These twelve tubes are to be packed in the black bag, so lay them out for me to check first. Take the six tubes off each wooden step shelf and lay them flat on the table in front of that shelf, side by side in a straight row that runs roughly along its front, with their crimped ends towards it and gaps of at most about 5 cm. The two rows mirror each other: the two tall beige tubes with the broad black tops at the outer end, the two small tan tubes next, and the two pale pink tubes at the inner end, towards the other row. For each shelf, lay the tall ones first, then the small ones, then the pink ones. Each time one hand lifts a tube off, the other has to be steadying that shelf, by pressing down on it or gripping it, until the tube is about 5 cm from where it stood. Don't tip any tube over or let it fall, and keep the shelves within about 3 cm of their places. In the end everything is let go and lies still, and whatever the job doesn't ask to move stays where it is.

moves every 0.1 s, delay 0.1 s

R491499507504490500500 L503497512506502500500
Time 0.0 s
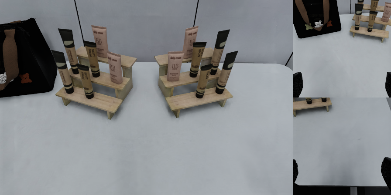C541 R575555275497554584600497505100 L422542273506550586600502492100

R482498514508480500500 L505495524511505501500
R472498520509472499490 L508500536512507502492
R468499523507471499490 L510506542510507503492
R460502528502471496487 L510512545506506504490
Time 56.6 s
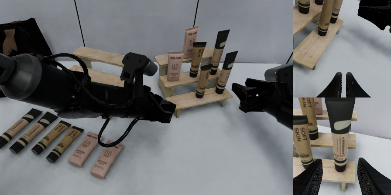C541 R561580356459520589591500542041 L522578337585541533548464420002

L520495542499516481500
L509517543497511491500
L501530541495506498500
L498534527495503501500
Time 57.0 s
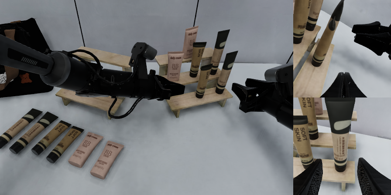C541 R561580356459520589591500542041 L527580350593528522533457416000

L497533515494501501500
L500527505496501500500
L501521502
L501514502
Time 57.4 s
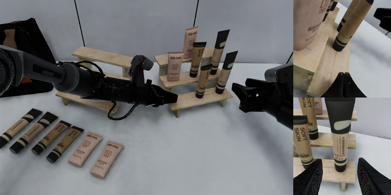C541 R561580356459520589591500542041 L525593355593533518533452419000

L501510503
L501509504502500498500
L500514504
L499514504
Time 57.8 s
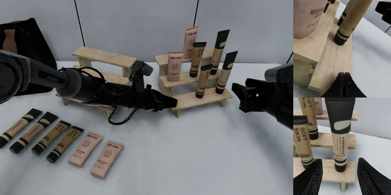C541 R561580356459520589591500542041 L525596354594531517531452418000

L499513503
L499514503
L499514503499498501500
L499514503499498501500
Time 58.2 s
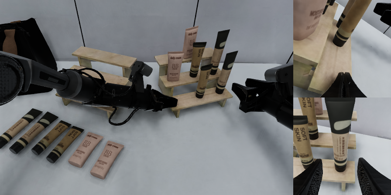C541 R561580356459520589591500542041 L525595354594529517529452417000

L499514503499498502500
L499514503499497502500
L498514503499497502500
L499513502499498502500
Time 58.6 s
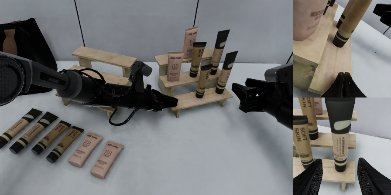C541 R561580356459520589591500542041 L526595355594528517529452417000

L499513501498498502500
L499512501498499502500
L499512500498499502500
L499512500498499502500
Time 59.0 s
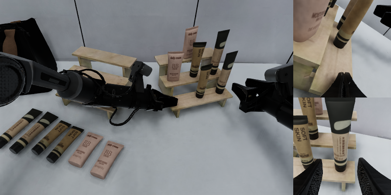C541 R561580356459520589591500542041 L526595355595528517529452417000

L498512500498498503500
L498512500498498503500
R495497520504500501500 L498512500498499503500
R491493539508500501500 L498512500498499503500
R487502541506499501500 L498512500498498502500
R484514532501499502500 L498512500498498502500
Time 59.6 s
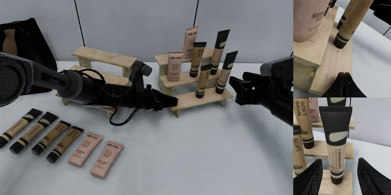C541 R560578363459515590591498542041 L526595355595528517529452417000

R485520519497499502500 L498512500498499503500
R488520513496500501500 L498512499498499503500
R492515509496500501500 L498512500498499503500
R495511508497500500500 L498512500498499503500
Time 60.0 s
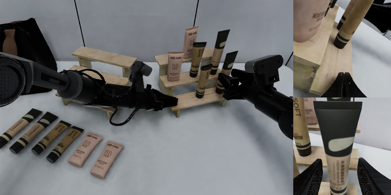C541 R555582370458514590591499542041 L526595355595528517529452417000

R497508505 L498511500498499503500
R498508503 L498511500499499503500
R498508502 L498511500499499503500
R498507502 L498511500499499503500
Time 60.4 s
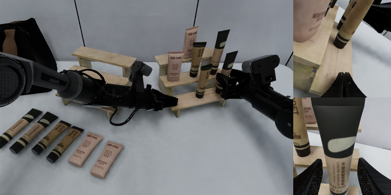C541 R555582371458515590591499542041 L526595355595528517529452417000

R498507502 L498512500498499503500
R498507502498500501460 L498511500498499503500
R498506501498500501460 L498511500498499502500
R499504501498500500470 L498511500499499503500
R499504500498500500470 L498511500499499503500
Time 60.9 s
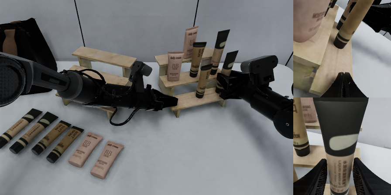C541 R555583371458515590591500542031 L526595355595528517529452417000

R499504499499500500470 L498512500498499503500
R503493494496501497490 L498511500498499503500
R506482488493502495490 L498511500498499502500
R513490481486505489490 L498511500499499503500
